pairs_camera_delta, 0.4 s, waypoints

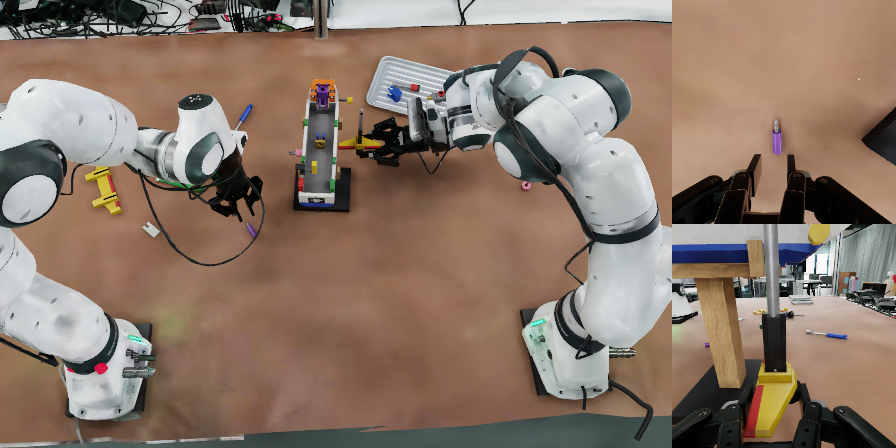R 70 -204 1358, -97 12 22, -1 -90 44, 48. L -226 -26 1277, 13 61 78, 85 -48 23, 29. Camera 1221, 0 -43 -90

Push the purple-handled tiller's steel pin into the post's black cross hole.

R: position x=+5 y=-20 z=+2 rotation rx=+0.4 ry=+1.3 rz=+2.4 grip=-40 | L: position x=+0 y=+0 z=+0 rotation rx=-0.1 ry=+0.0 rz=+0.0 grip=+1
